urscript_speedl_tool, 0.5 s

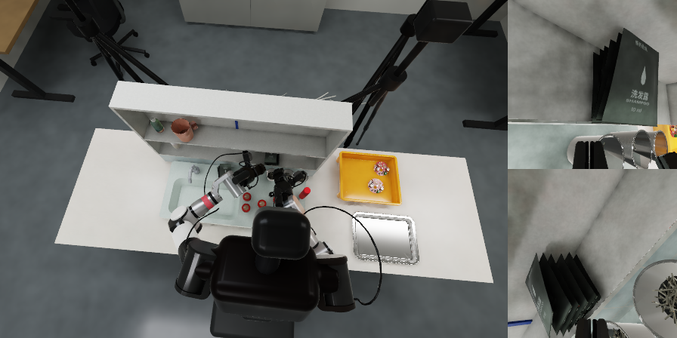R 158 1142 381, 3 53 85, 49 73 -48, 0. L 41 1151 411, 47 53 71, 76 -65 -2, 0. Camera 1331, 1 95 32, 100 -1 0

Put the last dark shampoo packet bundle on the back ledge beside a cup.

speedl(in_tool([0.018, -0.021, 0.080, 0.00, 0.00, 0.00]), a=5) # right
rq_move(255) # right
speedl(in_tool([0.042, -0.007, 0.072, 0.00, 0.00, 0.00]), a=5) # left
rq_move(255) # left
